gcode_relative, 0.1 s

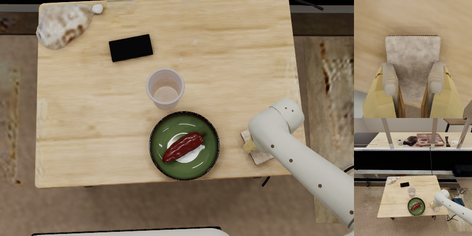R 421 -279 25, 0 0 -100, 37 -93 0, 64. Camera 162 -34 1355, 25 -1 -97, -4 -100 0

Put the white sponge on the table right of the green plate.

G91 G1 X0.3 Y0.1 Z-3.6 A0.0 B0.0 C0.0 S23.5
